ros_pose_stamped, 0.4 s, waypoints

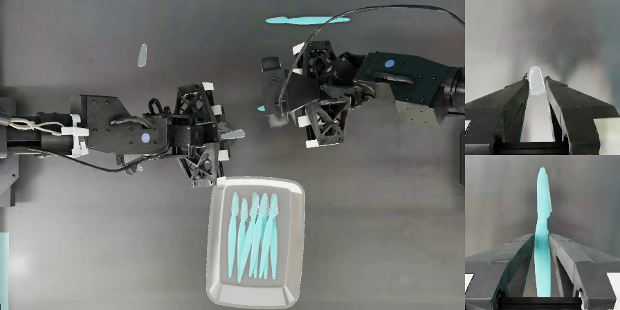R 84 -89 60, -6 39 -92, 99 15 0, 9. L 31 17 47, 6 -40 -91, 99 15 0, 12. Camera -12 -9 870, 1 2 -100, 1 -100 -2
right_pose: {position: {x: 0.0836, y: -0.0885, z: 0.0598}, orientation: {x: -0.640, y: -0.742, z: -0.131, w: 0.153}}
right_gripper: {position: 0.0089}
left_pose: {position: {x: 0.0314, y: 0.0171, z: 0.0473}, orientation: {x: 0.637, y: 0.742, z: -0.137, w: 0.157}}
left_gripper: {position: 0.0122}

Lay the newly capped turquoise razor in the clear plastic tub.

right_pose: {position: {x: 0.0560, y: -0.0881, z: 0.0564}, orientation: {x: -0.635, y: -0.746, z: -0.129, w: 0.152}}
right_gripper: {position: 0.0000}
left_pose: {position: {x: 0.0314, y: 0.0172, z: 0.0472}, orientation: {x: 0.637, y: 0.742, z: -0.137, w: 0.157}}
left_gripper: {position: 0.0000}
